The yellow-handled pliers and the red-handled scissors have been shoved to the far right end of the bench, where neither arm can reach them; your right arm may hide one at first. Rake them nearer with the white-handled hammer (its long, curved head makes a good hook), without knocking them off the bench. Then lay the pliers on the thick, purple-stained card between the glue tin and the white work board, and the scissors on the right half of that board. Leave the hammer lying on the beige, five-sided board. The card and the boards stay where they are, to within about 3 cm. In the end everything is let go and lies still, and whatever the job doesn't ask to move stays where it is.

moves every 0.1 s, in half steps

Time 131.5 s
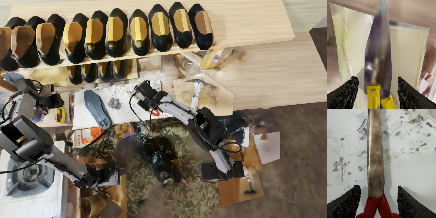C573 R472719329460587529559501581051 L354716323493597524596500530052

R505482495499500498510 L504452487498500499505
R510462493 L507414477
R518428486 L509378469
R524394482 L512350464
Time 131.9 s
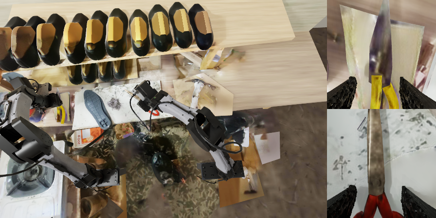C573 R473719328461588527559501581056 L354709322493597523595500530054

R529362479 L514354466
R525330484 L518376466
R517354490507500506500 L522424467
R517390492505500505500 L521458469495502495500
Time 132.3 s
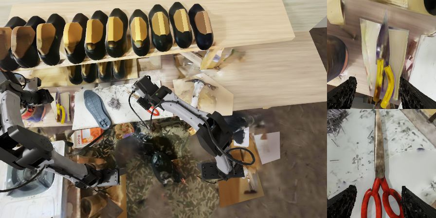C573 R474704327461588528559501581056 L354695321491596525595501530054

R519430491 L517472476
R519446491 L514470481
R517438492 L511470484
R514428496 L510470488
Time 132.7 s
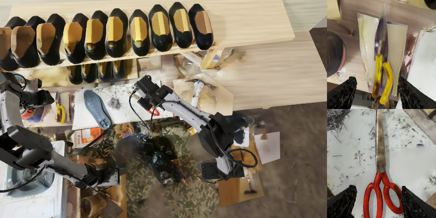C573 R476702325462589526559501581056 L355695319494597524596499529054

R511426499505500505500 L510470488
R510426501505500505500 L510470488
R510430501505500505500 L510470488
R508430502507500506500 L510470488
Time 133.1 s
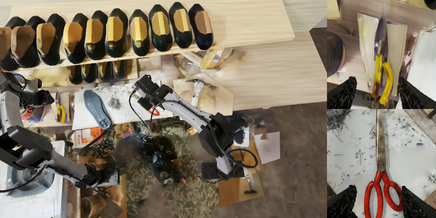C573 R476701325463589526559501581056 L355695319494597523596499529054

R508434502507500506500 L510470488
R508434502507500506500 L507470490
R508434502507500506500 L506474493
R508434502507500506500 L503484497
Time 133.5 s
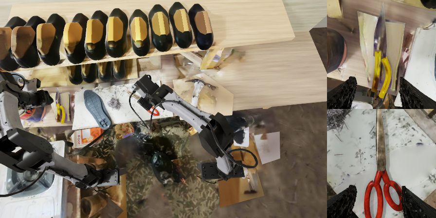C573 R476701325463589526559501581056 L356692318493597524596499529054

R508434502507500506500 L500494500
R508434502507500506500
R505438504507500506500 L499496502
R508450502505500505500 L499496502
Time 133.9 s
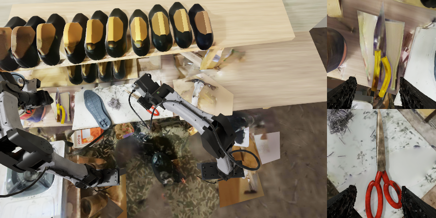C573 R476698325462589527559501581056 L356692317494597524596499529054

R508460502 L499496502
R508462500 L499496502
R506462500 L499496502
R506462500 L499496502
R506462500 L499496502
R508462500 L499496502
R506462500
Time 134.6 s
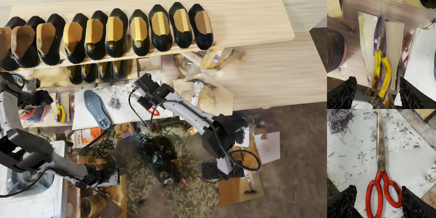C573 R476697325462588527559501581056 L356691317493597524596499529054

R504464499
R504470499
R504474501
R504474501
R502474501
R502474501
R502474501
R502474501
R502474501
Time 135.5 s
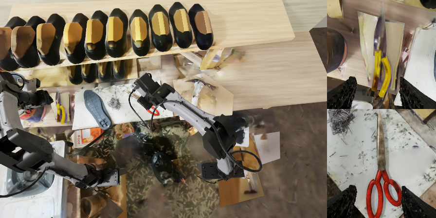C573 R476696324462588527559501581056 L356691317493597524596499529054

R502476501
R500480500
R500488500
R500492500
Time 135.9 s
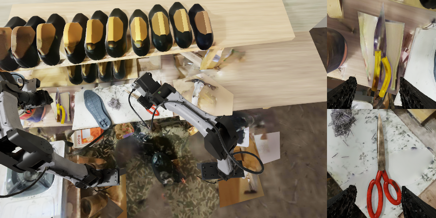C573 R476694324461588528559501581056 L356691318493597524596499529054

R500492500
R499492502
R499492502
R501492502
R502496501
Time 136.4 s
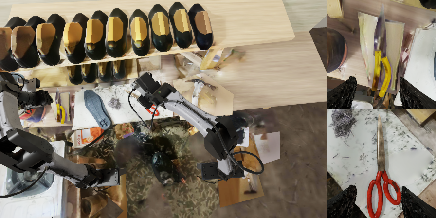C573 R476693324461588528559501581056 L356691318493597524596499529054

R502496501
R502496501
R502496501
R502496501
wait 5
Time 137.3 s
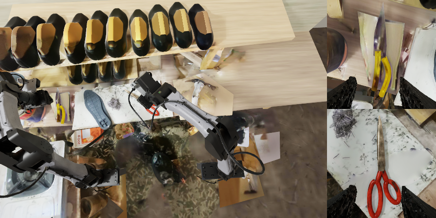C573 R476693324460587528559501581056 L356691318493597524596499529054

hold
hold
hold
hold
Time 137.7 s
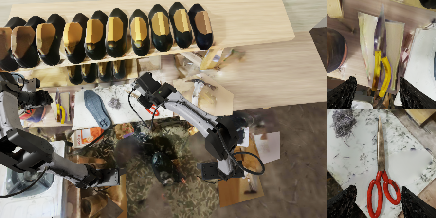C573 R476693324460587528559501581056 L356691318493597524596499529054

hold
hold
hold
hold
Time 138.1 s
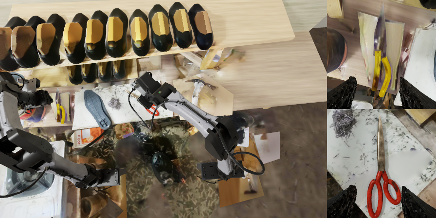C573 R476693324460587528559501581056 L356691318493597524596499529054

done
